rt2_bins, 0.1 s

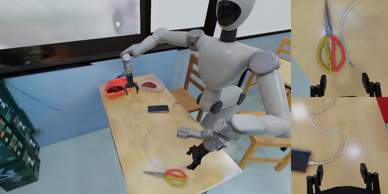R 444 -347 158, 21 67 -71, 95 -30 0, 70. L 468 255 126, 29 -29 -91, -70 -71 0, 68. Camera 872 494 799, -44 -68 -59, -84 54 0

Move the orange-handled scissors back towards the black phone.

0 128 128 128 128 128 128 1 135 131 119 131 132 128 90
